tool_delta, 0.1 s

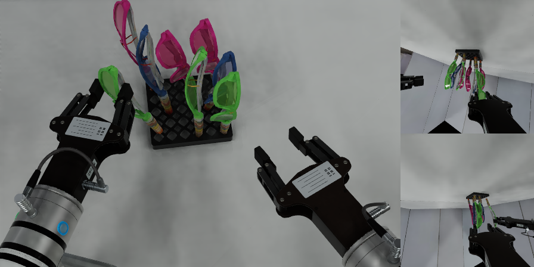R 88 639 278, -51 22 83, -85 -3 -52, 38. L -102 637 345, 32 12 94, -93 24 29, 29. Camera 788, 0 91 42, 100 0 0

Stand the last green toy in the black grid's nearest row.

R500500500500500500501 L504499499500500500489
